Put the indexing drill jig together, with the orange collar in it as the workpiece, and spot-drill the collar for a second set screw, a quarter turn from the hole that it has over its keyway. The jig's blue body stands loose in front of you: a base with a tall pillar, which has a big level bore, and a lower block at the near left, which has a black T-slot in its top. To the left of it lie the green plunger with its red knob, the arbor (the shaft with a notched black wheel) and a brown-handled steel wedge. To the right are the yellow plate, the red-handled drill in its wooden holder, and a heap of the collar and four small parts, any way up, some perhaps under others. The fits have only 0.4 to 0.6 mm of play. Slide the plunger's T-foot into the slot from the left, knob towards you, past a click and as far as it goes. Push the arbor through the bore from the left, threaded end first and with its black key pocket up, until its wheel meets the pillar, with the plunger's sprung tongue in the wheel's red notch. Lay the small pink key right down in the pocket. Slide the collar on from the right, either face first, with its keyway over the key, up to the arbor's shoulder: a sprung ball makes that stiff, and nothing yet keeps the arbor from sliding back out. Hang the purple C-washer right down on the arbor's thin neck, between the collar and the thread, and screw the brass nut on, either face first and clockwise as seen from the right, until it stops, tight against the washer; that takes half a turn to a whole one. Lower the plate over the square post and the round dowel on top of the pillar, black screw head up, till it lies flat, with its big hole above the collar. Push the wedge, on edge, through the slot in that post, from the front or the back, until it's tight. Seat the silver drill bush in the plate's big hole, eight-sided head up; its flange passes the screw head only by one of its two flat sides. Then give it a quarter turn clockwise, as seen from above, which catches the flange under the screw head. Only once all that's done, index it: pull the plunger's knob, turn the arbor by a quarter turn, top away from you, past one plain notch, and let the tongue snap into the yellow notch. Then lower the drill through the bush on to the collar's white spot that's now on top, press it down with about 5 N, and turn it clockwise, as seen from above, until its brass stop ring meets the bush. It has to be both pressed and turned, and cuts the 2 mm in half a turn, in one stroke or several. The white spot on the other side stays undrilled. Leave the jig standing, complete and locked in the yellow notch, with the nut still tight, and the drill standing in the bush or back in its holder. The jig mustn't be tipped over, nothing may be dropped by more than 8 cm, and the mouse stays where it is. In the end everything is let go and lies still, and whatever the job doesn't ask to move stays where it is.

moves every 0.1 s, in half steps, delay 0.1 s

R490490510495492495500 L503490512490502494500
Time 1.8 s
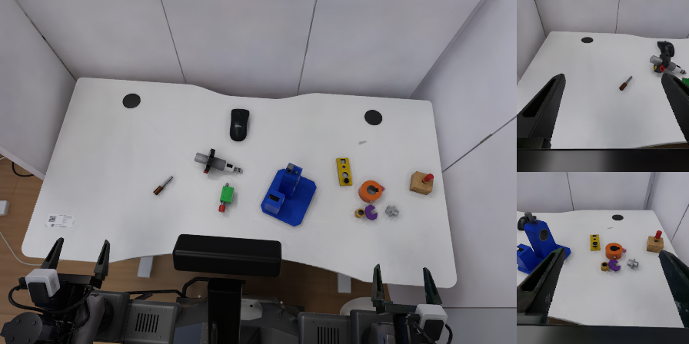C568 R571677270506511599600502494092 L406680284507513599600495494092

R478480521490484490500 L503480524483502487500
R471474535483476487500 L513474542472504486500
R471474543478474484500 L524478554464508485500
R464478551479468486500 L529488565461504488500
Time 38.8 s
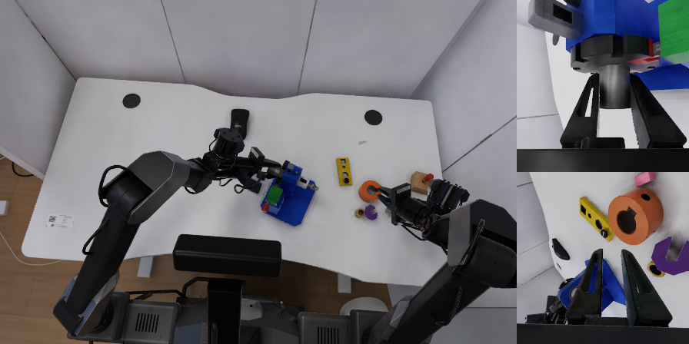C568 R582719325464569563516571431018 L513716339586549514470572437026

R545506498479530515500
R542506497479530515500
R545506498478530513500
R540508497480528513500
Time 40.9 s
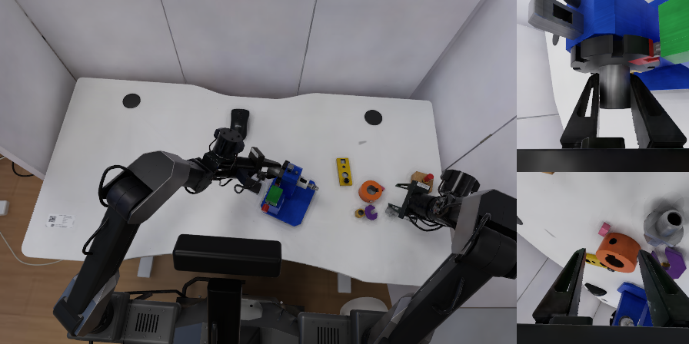C568 R594726325475584549464538415057 L513716339586549514470572437026

R472486510474524504512
R472490510475524506500
R474490510473524506500
R474490510472526504500
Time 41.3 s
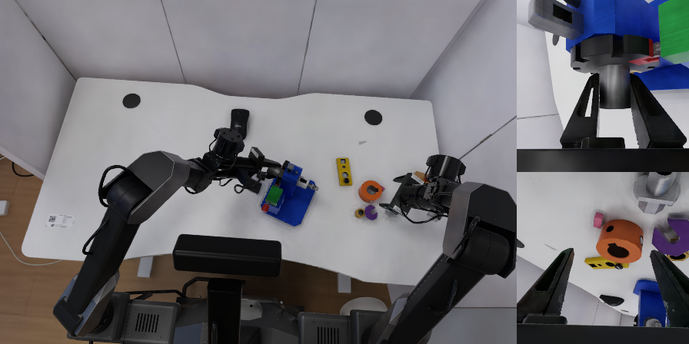C568 R589723326480591536446520418075 L513716339586549514470572437026

R472492510472526504500
R472492510475522506500
R483494508486512503500
R492502508494506499500
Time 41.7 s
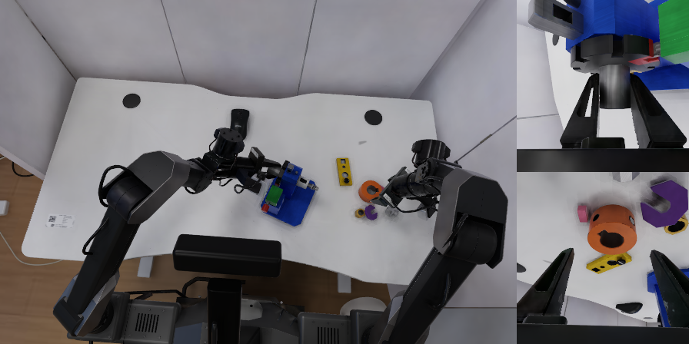C568 R584722327482596522431503427075 L513716339586549514470572437026

R493510504494506499500
R491512504494504501500
R495512503
R497512505
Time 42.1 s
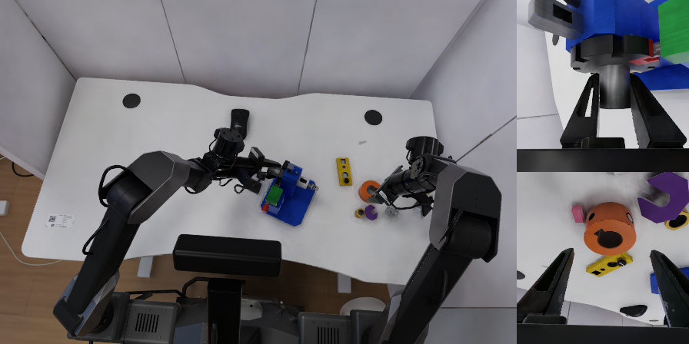C568 R582724328482597519429500430075 L513716339586549514470572437026

R497514505
R498512502
R500506500
hold
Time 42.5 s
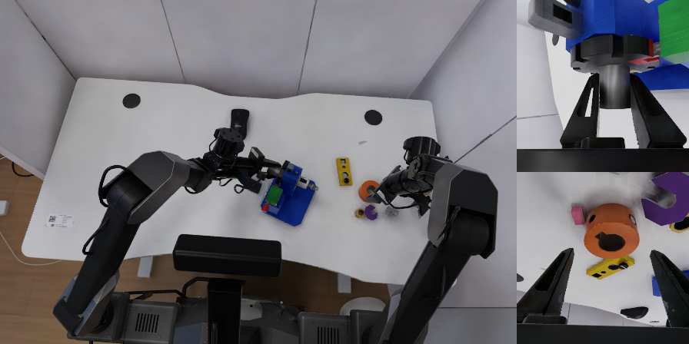C568 R582725329482596519429500430075 L513716339586549514470572437026

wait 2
R498510500
R497520503
R495526503
R495524503
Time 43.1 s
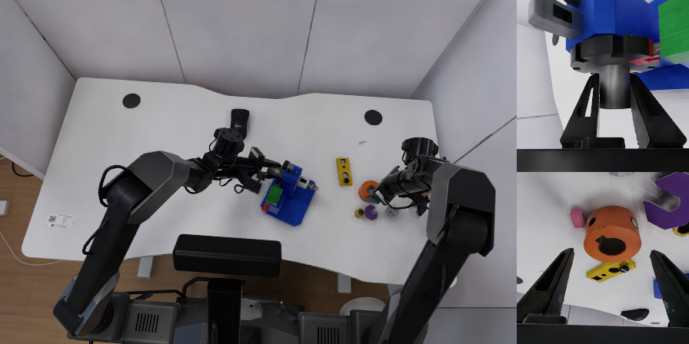C568 R582728329482596519429501430075 L513716339586549514470572437026

R495520503
R496516501
R496516501
R497516503
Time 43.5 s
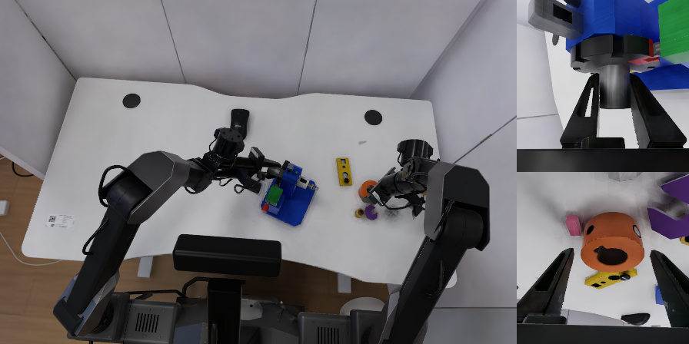C568 R581731330482597519429501430075 L513716339586549514470572437026

R497516503
R496512501
R498506498498502500474
R498502500498502500474
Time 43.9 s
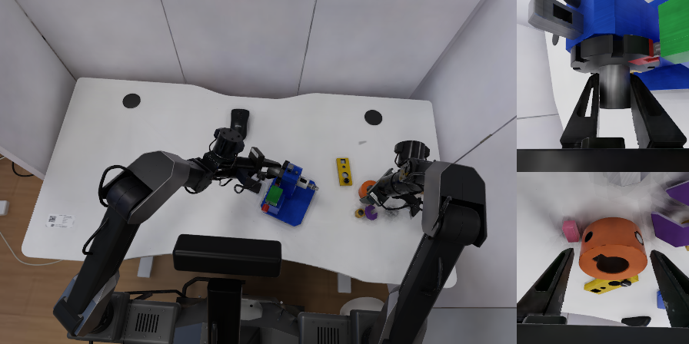C568 R580734331482597519428500430069 L513716339586549514470572437026

R500500500500500500485
R500500500500500500490
R500500500500500500490
R500500500500500500490
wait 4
R500488500
R500476502
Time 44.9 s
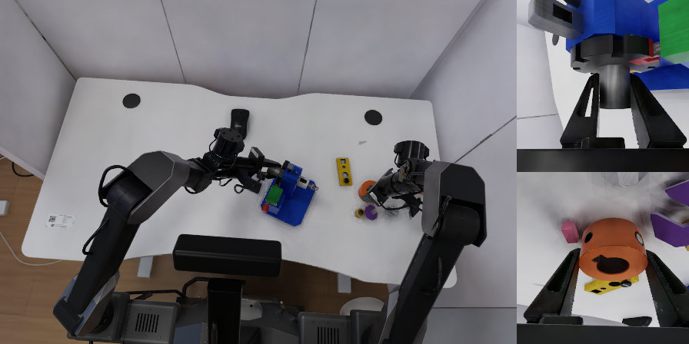C568 R580734330482597518428500431060 L513716339586549514470572437026

R507466513
R513458532504502499490
R522472555504504499490
R528490570504504499490
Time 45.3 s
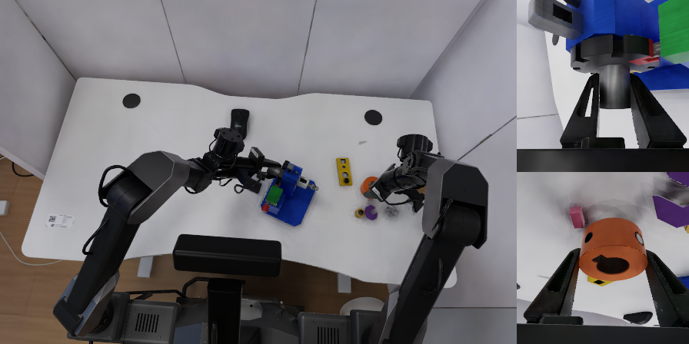C568 R581729333482597517428499431060 L513716339586549514470572437026

R525502556
R526504554502506500490
R525502556500506500490
R524498552
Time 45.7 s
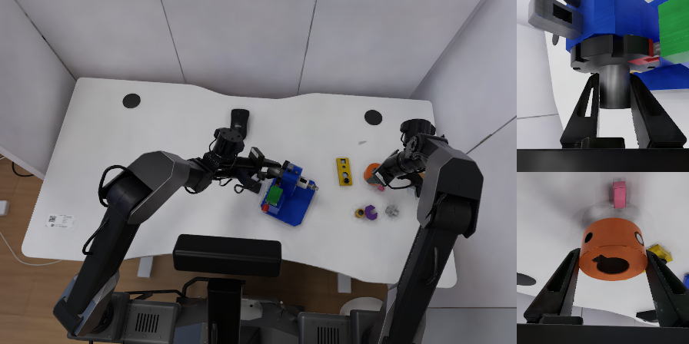C568 R584729344482597518427499432060 L513716339586549514470572437026

R521502540502504500490
R520502535
R518500535
R514500526
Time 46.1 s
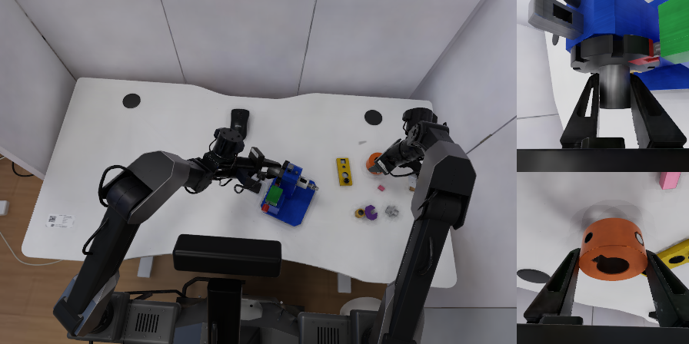C568 R587730352483597519426500433060 L513716339586549514470572437026

R512504518502504500490
R511508514
R511508512
R510508510
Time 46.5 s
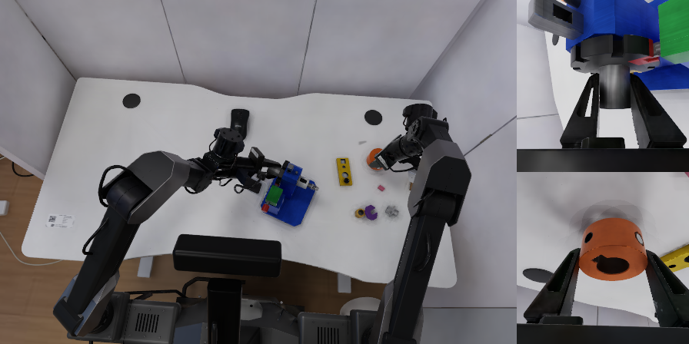C568 R588731355483597520425500434060 L513716339586549514470572437026

R510508506
R509510502
R508508500
R508502500
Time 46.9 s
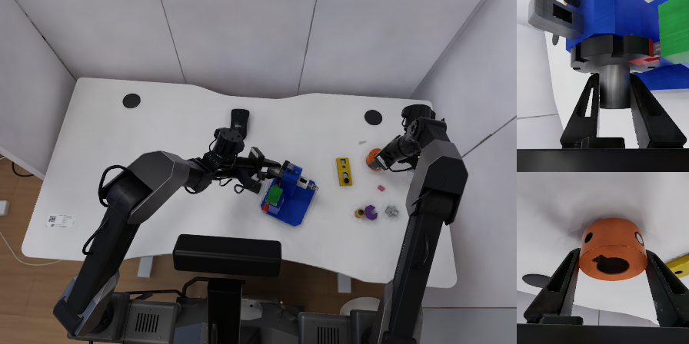C568 R589733356483597519425500434060 L513716339586549514470572437026

R506500499
R506498501
R506498501
R506498501
R506498499
R506498499
R504498501
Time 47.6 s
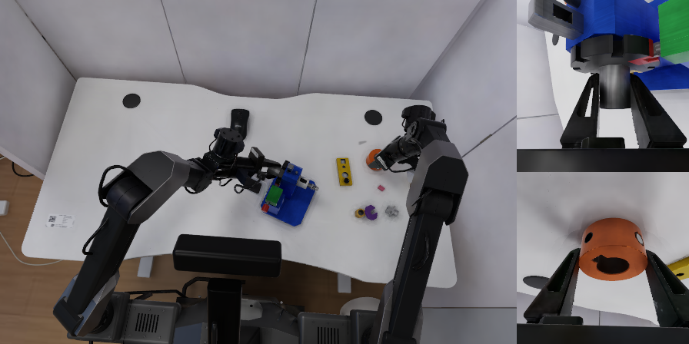C568 R589734356483597520425500434060 L513716339586549514470572437026

hold
hold
hold
R500500500500500500515
R500502500500500500515
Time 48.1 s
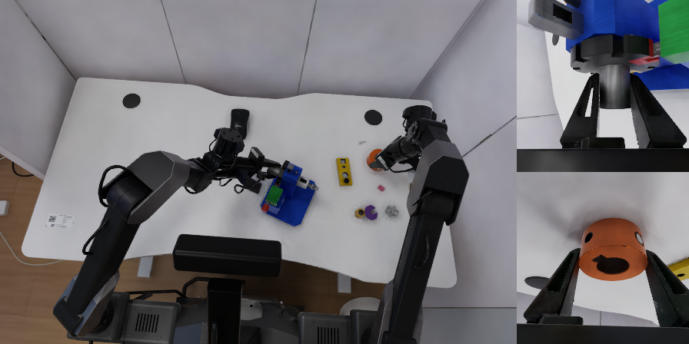C568 R589734356483597520424500434061 L513716339586549514470572437026

R500502498500500500510
hold
hold
hold
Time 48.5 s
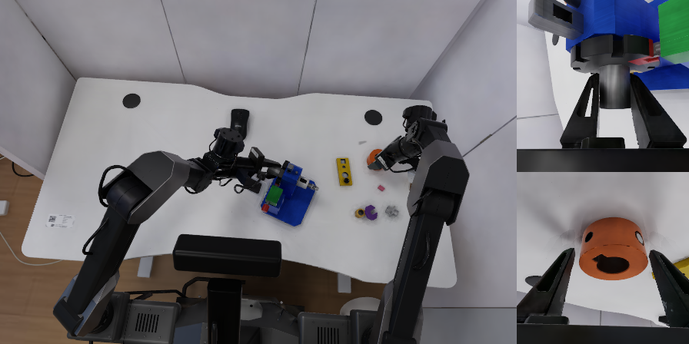C568 R590734356483597520424500434073 L513716339586549514470572437026

hold
R503480497
R505458495500498500500
R507452492504490499500
R507458492506480499500
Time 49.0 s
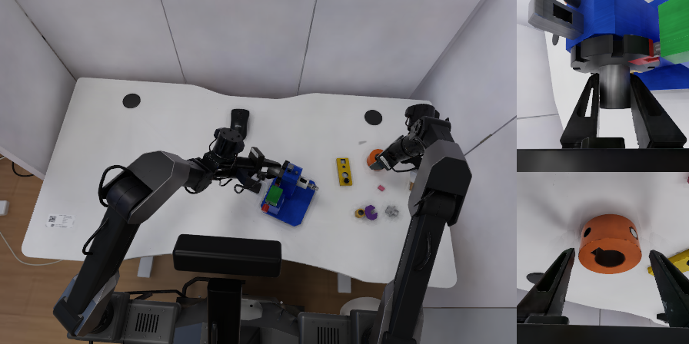C568 R590730355483597519425500433073 L513716339586549514470572437026

R504476489508472498500
R502488491510466498500
R502496489508464498500
R502494489508466498500
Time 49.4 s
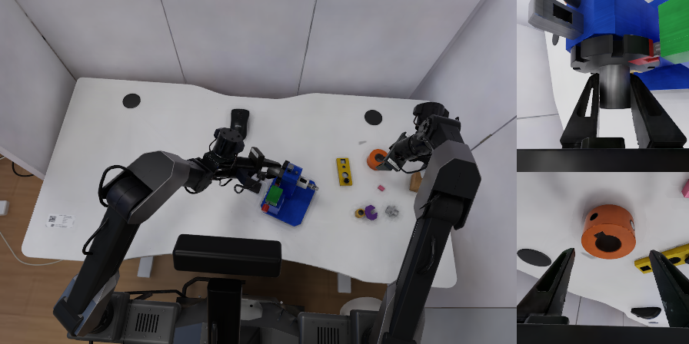C568 R591725353481596521442506419073 L513716339586549514470572437026

R501496487510466498500
R499496488510464498500
R501496487509464496500
R502496489509466496500
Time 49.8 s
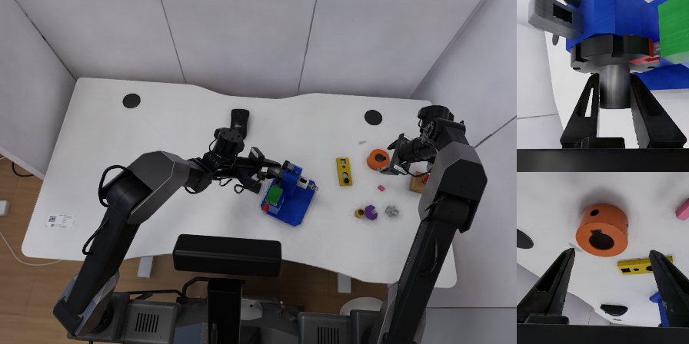C568 R591724351478595522466513407073 L513716339586549514470572437026

R500496490510466498500
R500496490512464497500
R501496487512466497500
R501496487511466495500
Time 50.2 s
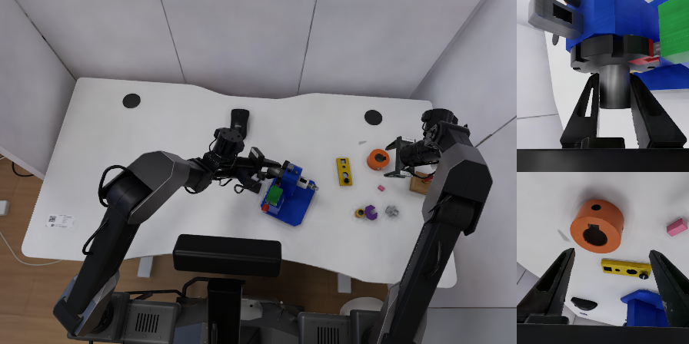C568 R592724349474594523492521403073 L513716339586549514470572437026

R501496487511466495500
R500498490512466497500
R502498489512466497500
R501498487513466495500
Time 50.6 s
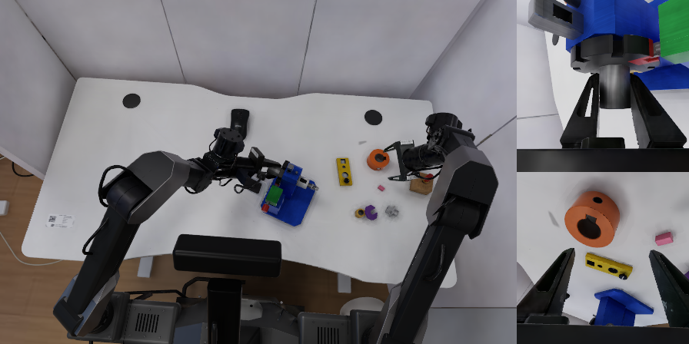C568 R592723347472593524518529406073 L513716339586549514470572437026

R501498487513466495500
R501498487513466495500
R502500489513466495500
R501500487514466497500
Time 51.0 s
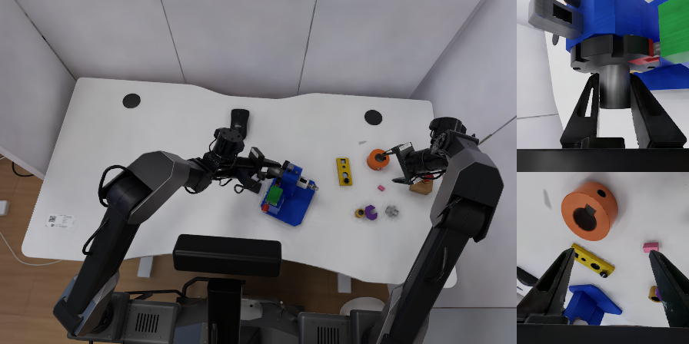C568 R592723345469592525542536417073 L513716339586549514470572437026

R502498489514466497460
R502500489513468495460
R500500490515468495467
R499500488515466495486
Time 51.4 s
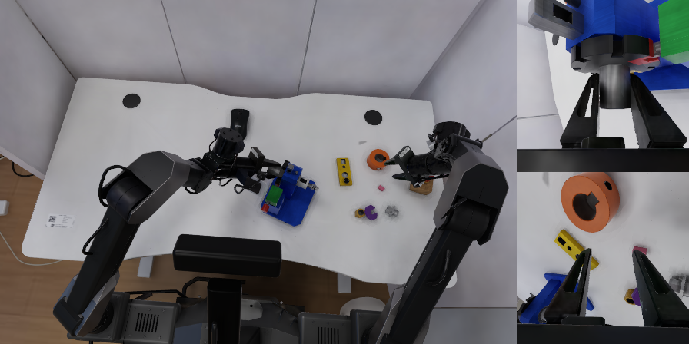C568 R593723343466591526563542434035 L513716339586549514470572437026

R501500487515466495495
R502500489515468495500
R501502487517468494500
R501502487517468494500
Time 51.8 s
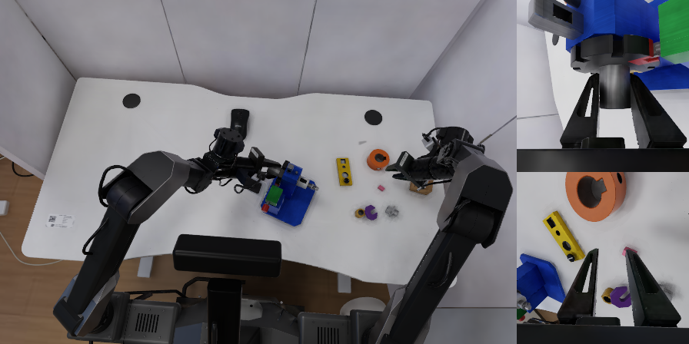C568 R593723341464589528579545458026 L513716339586549514470572437026

R501502487515468495500
R502500489517468494500
R502502489517468494500
R501502487517470494500
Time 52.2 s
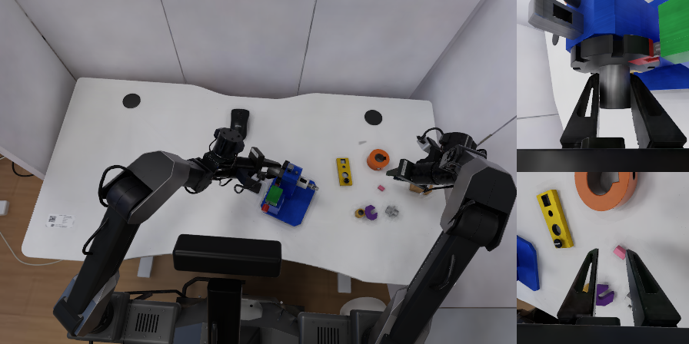C568 R593724339461587529588544484026 L513716339586549514470572437026

R501504487517470494500
R501502487519468492500
R502502489519470492500
R500502490519470494500
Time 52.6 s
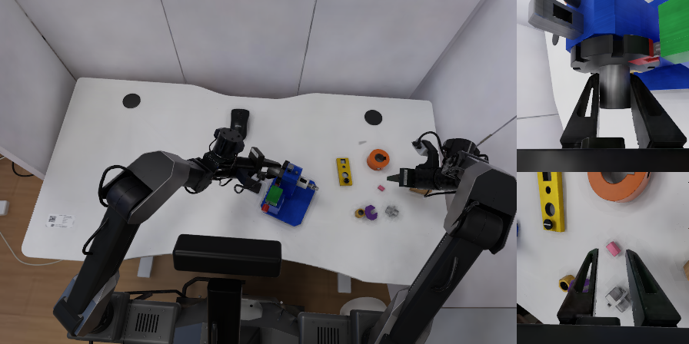C568 R594724336459586531591539511026 L513716339586549514470572437026

R502504489519468492500
R501506487519470492500
R502504489519470492500
R501504487519470492500
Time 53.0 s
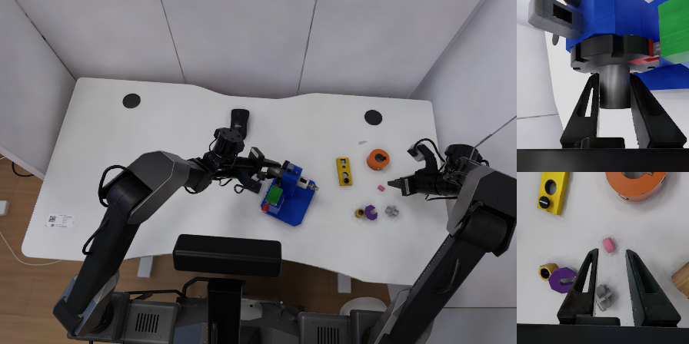C568 R594725334457584534588530537026 L513716339586549514470572437026

R502504489519470492500
R502504489519470492500
R502506489521472491500
R501506487521472491500
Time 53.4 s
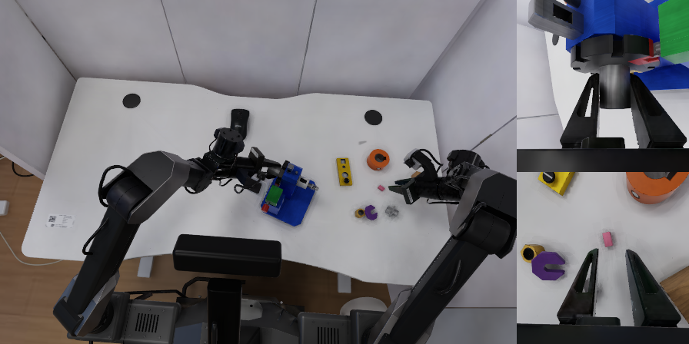C568 R595726333455582535579517559026 L513716339586549514470572437026

R499508488519472492500
R500510490519474492500
R495514495511484495500
R492516500504492499500
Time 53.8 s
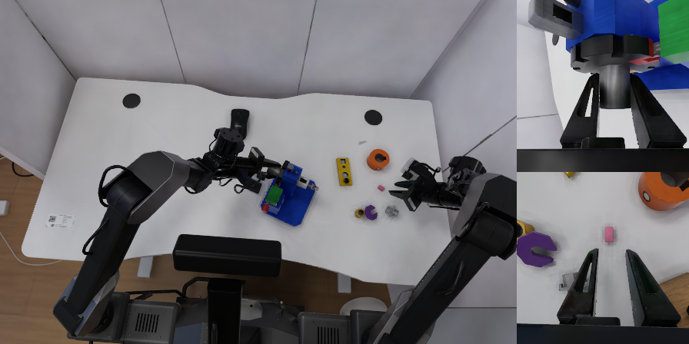C568 R595727331454580538567503574026 L513716339586549514470572437026

R488514503504494501500
R488512503
R488512503
R489514505498498500500
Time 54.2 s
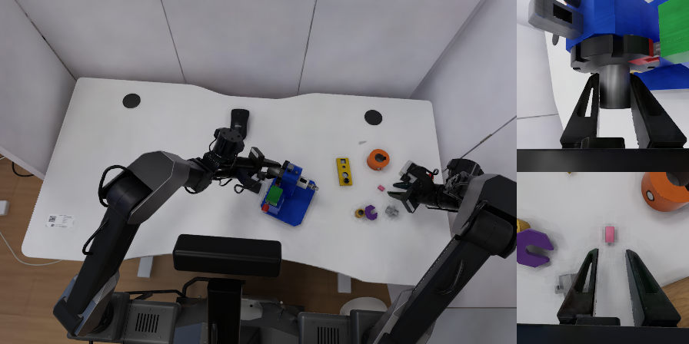C568 R595729331454580539565501576026 L513716339586549514470572437026

R489516505
R490510502
R492504502
R494502501
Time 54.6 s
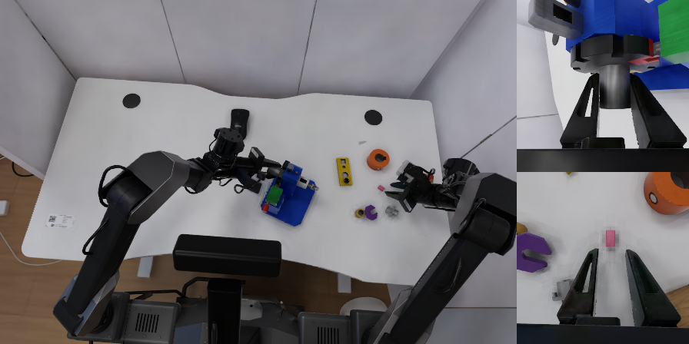C568 R593731332453580538565502576026 L513716339586549514470572437026

R494502499
R496502499
R496502501
R496502501
hold
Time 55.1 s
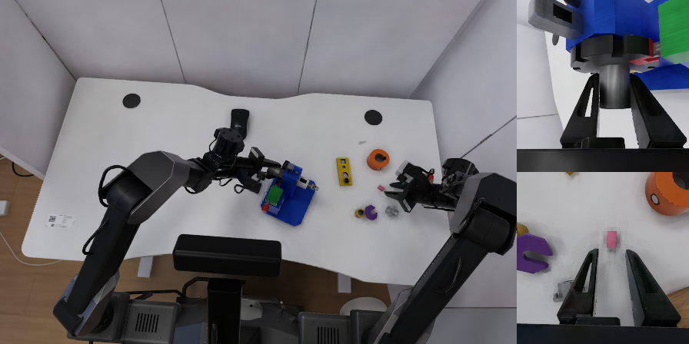C568 R593731332453580538565502576026 L513716339586549514470572437026

hold
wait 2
R498500502499498496500
R495502505501498494500
R492506508
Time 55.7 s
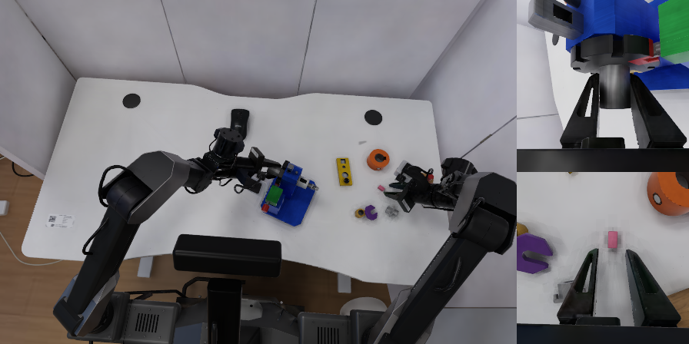C568 R593732332454580537564501577026 L513716339586549514470572437026

R491512506500500498500
R491514504
R492512502498498498500
R494512501
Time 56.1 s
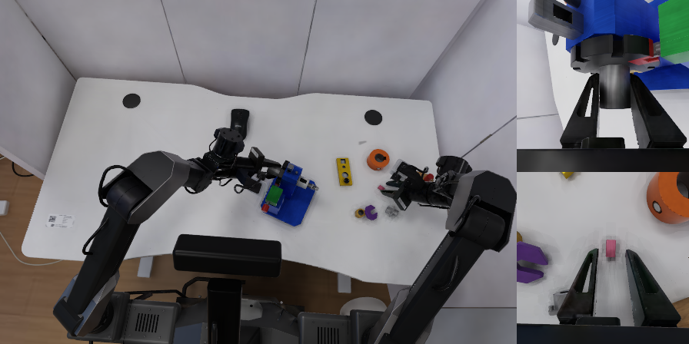C568 R591733333455581538564500577026 L513716339586549514470572437026

R495512505
R493512506
R497506503
hold
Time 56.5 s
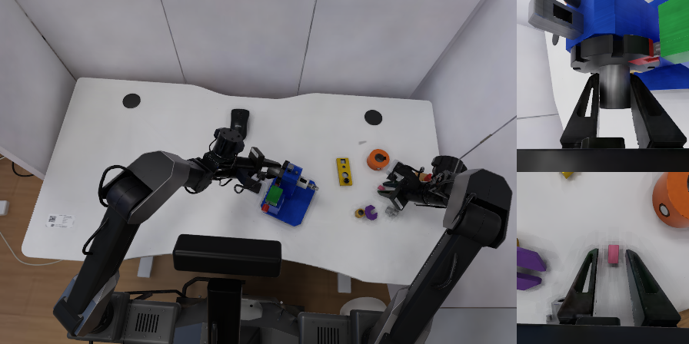C568 R590736334455581537563500577026 L513716339586549514470572437026

hold
hold
R500500500500502498474
R500500500500502500474
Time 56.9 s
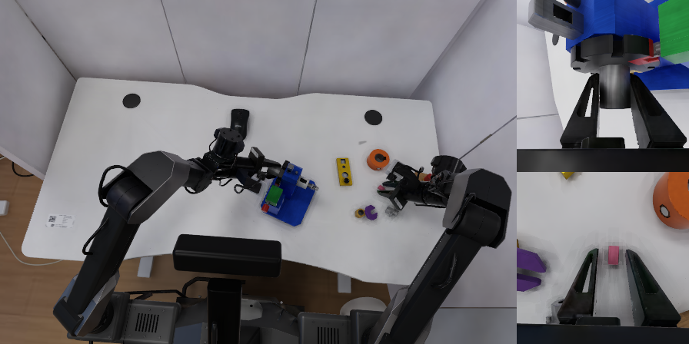C568 R590736334455581537563500577019 L513716339586549514470572437026

R498500500500500500489
R500500498500500500492
R500500500500500500492
R500500500500500500492
R498484500
R498468502
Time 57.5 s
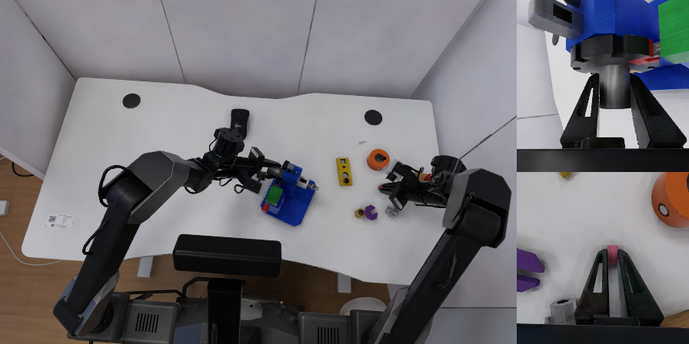C568 R590736334455582537564500577009 L513716339586549514470572437026

R475454499498496498492
R451446499495494497492
R434450496493490497492
R431458495493490497492
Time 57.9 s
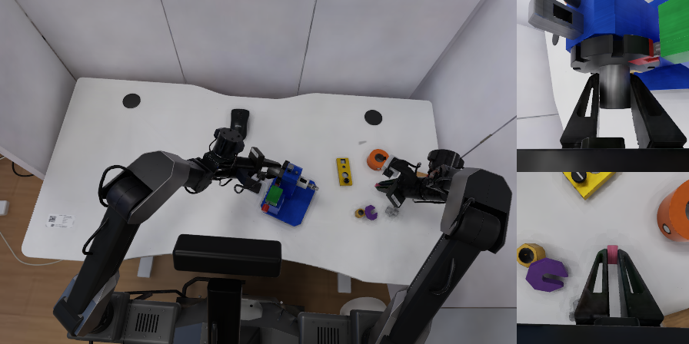C568 R584728333455583533562503578009 L513716339586549514470572437026

R431464493491492498492
R452476496496494499492
R452474498498492498492
R446472496493492497492
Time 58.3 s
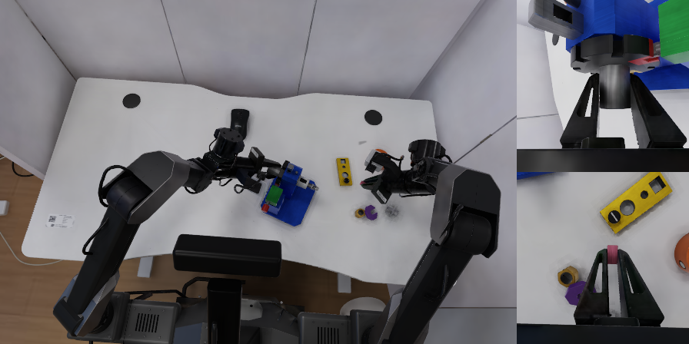C568 R572722332454585526558506581009 L513716339586549514470572437026

R430464497493490497492
R453472502498494498492
R453472500498494498492
R446470496493494497492
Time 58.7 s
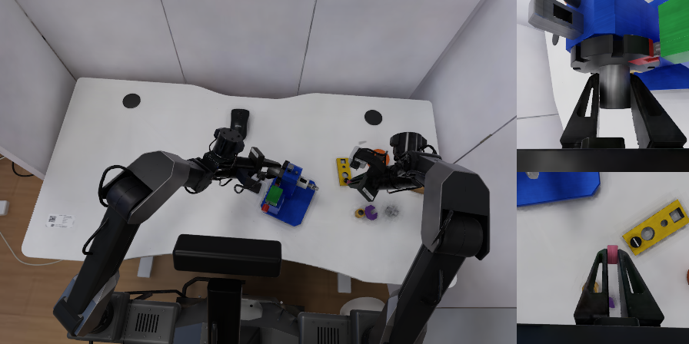C568 R561717331454587520554509583009 L513716339586549514470572437026

R430464497493488497492
R451474501498492498492
R451476501498494498492
R444474496493494497492
